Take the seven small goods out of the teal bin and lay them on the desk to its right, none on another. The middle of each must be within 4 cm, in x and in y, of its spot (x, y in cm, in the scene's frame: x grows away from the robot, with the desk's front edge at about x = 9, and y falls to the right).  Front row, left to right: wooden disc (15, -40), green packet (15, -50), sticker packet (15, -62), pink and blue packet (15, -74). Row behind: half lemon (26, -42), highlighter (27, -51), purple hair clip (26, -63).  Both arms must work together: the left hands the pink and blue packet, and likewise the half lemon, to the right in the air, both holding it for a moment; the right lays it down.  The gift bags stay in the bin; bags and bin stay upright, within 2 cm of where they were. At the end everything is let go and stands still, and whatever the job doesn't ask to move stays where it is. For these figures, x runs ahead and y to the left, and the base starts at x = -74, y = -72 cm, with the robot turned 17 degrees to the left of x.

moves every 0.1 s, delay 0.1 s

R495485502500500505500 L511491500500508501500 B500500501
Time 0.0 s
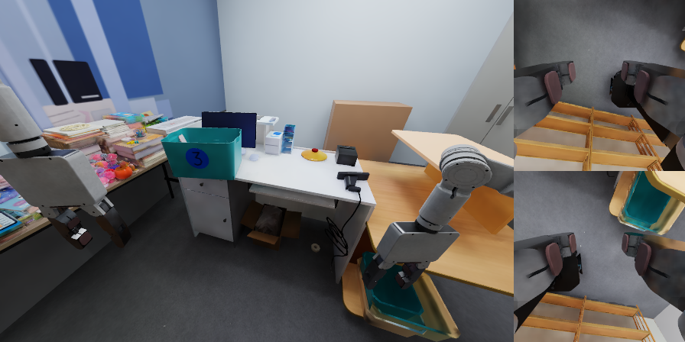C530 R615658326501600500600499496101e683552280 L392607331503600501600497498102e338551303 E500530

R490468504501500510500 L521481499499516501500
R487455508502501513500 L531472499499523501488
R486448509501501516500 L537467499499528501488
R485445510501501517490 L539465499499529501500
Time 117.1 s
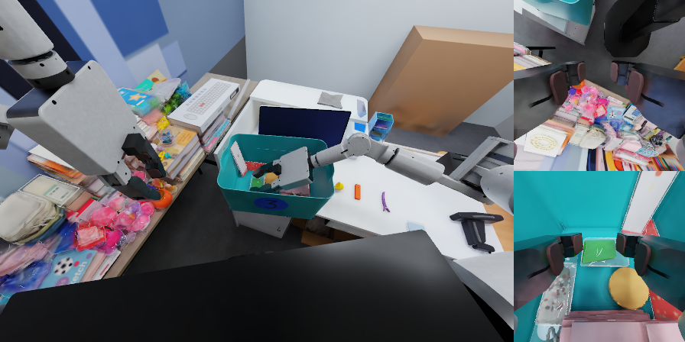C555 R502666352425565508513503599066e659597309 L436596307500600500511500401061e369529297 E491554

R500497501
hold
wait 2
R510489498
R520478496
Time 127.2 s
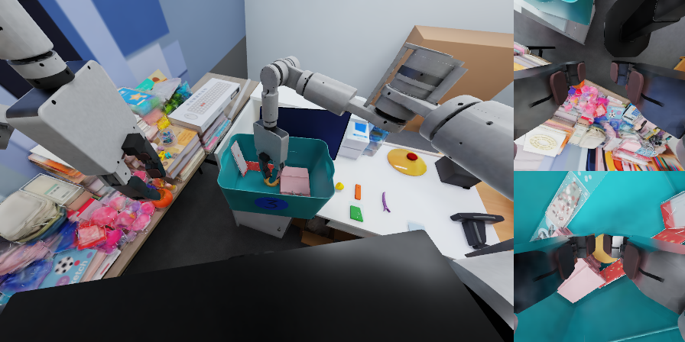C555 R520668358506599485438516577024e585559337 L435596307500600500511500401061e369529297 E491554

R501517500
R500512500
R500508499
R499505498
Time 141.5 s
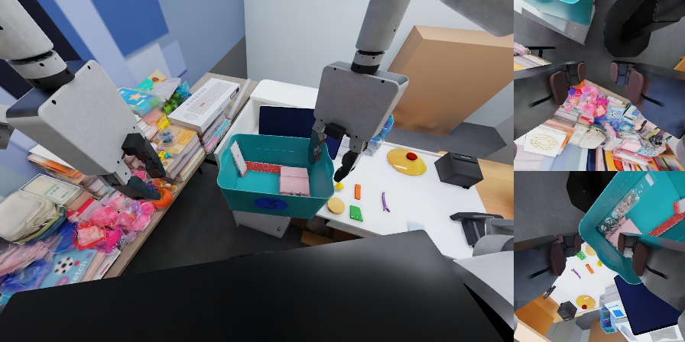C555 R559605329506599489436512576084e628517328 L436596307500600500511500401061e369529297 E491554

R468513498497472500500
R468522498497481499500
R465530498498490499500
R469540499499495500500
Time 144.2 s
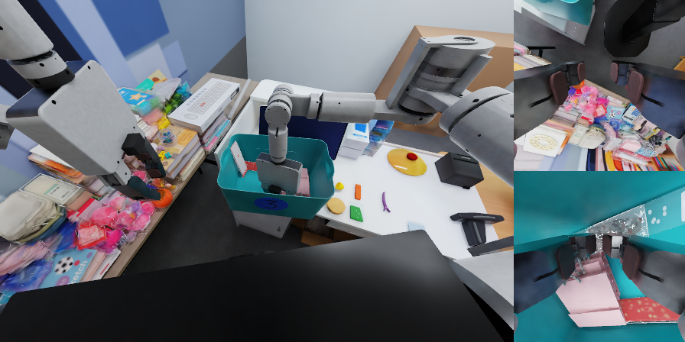C555 R530675327510599488413515547023e599554339 L436596307500600500511500401061e369529297 E491554

R498506500
R497504501
R496503501
R495502501
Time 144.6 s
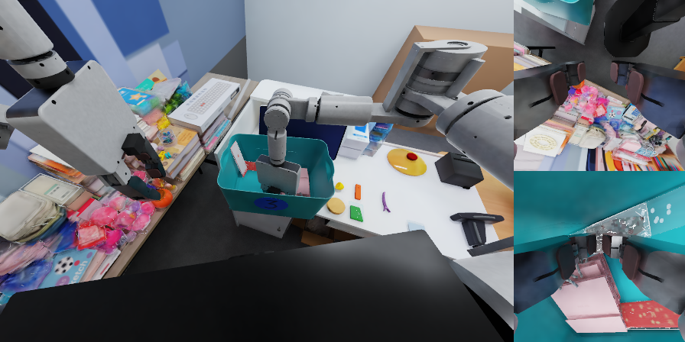C555 R529677328510599488413515548022e598556339 L436596307500600500511500401061e369529297 E491554

R492501502
R489501503
R487501505
R487500507
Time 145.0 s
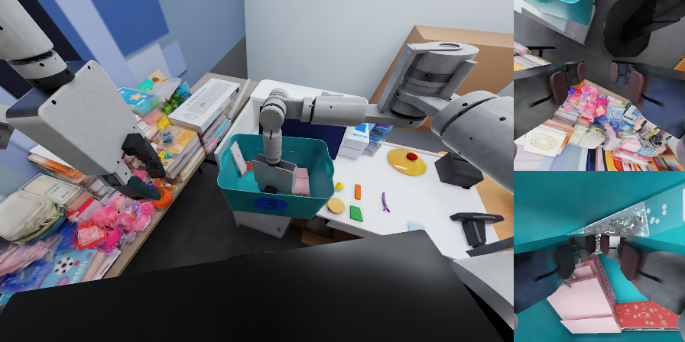C555 R526677329510599488413515548022e594556338 L436596307500600500511500401061e369529297 E491554

R487500509500501500500
R488501510500502500500
R489501510
R488501510500502500500
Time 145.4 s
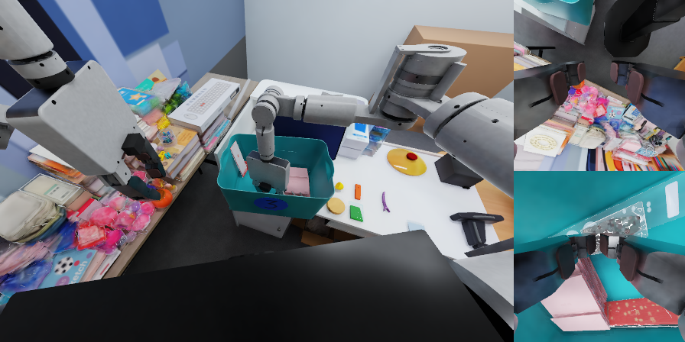C555 R520677333510599488414515549022e588557337 L436596307500600500511500401061e369529297 E491554

R488501510
R489501510
R488501510500502500500
R488500510
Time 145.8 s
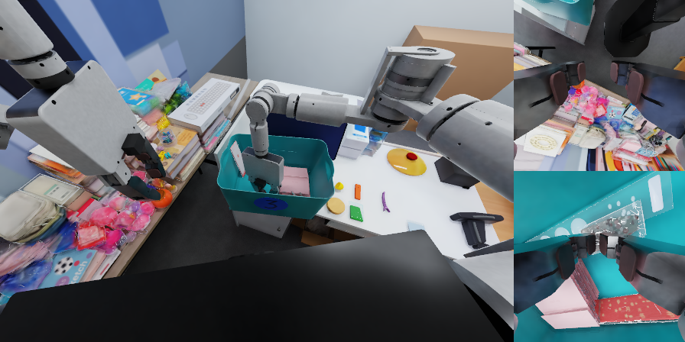C555 R515678338510599487415515551022e583558336 L436596307500600500511500401061e369529297 E491554

R489500510
R488501510500502500500
R488501510
R488500510500501500500
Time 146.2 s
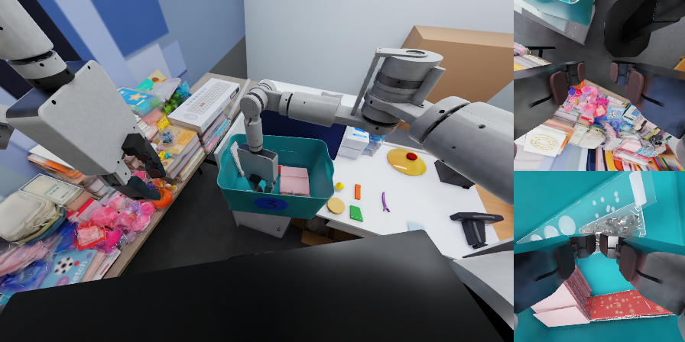C555 R510678343510599487416515553022e576558334 L436596307500600500511500401061e369529297 E491554

R488500510500502500500
R488501510
R488500510500501500500
R488500510500502500500
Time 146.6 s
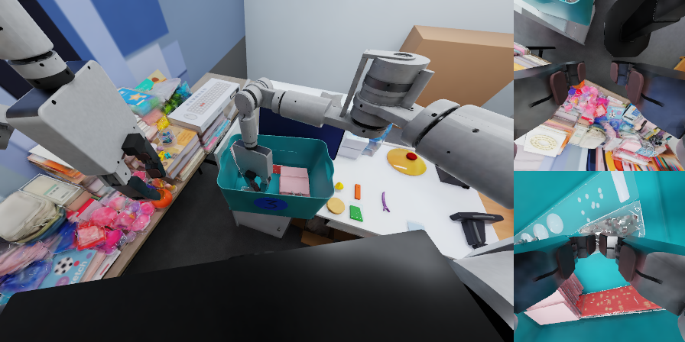C555 R505678347509599487417515554022e569558331 L436596307500600500511500401061e369529297 E491554

R488500510
R489500509500501500500
R493500504
R497500500
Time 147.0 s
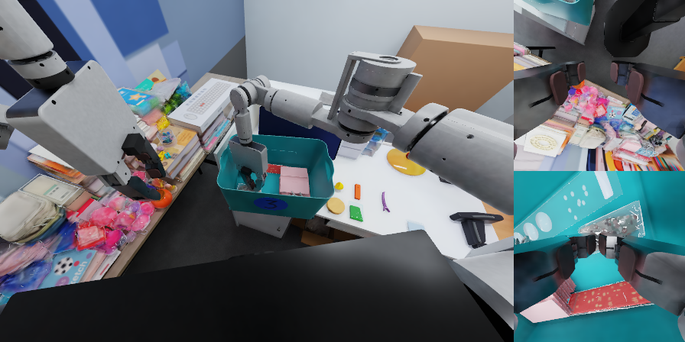C555 R501678351509599487419515556022e561557327 L436596307500600500511500401061e369529297 E491554

R499491500
R499483500
R497486501499508506505e529504516
R495492501497515511506e556513527
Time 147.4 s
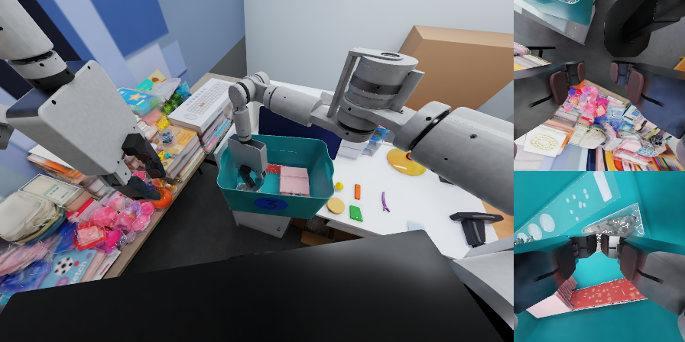C555 R500674351507599486420514558025e563557327 L435596307500600500511500401061e369529297 E491554

R497495502495518515508
R497497501495520517509
R500499502494521517508
R499499502494522517509
